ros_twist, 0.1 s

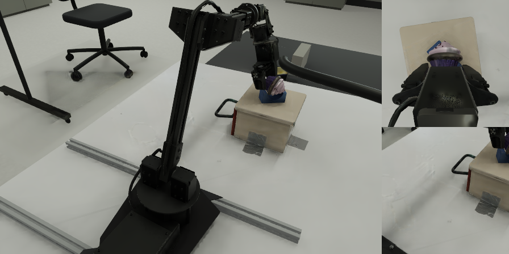R 373 -52 155, -7 -32 -94, -99 13 2, 51. Camera -289 -205 497, 70 39 -60, 49 -87 1

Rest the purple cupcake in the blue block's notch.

twist: {linear: {x: -0.014, y: 0.029, z: 0.140}, angular: {x: 0.35, y: -0.05, z: -0.08}}
gripper: {position: 0.051}
